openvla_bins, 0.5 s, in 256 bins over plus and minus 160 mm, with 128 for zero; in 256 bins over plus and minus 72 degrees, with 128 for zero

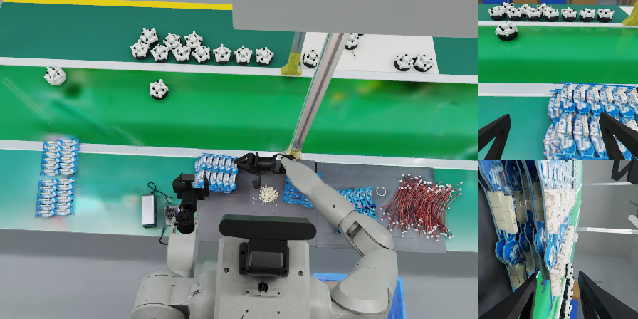R -7 16 1444, -97 -2 25, -22 -37 -90, 42. L -176 63 1341, 5 -73 69, 100 4 -2, 89. Camera 1424, 0 -35 -94

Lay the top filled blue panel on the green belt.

127 130 128 128 128 128 110 128 128 128 128 128 128 251
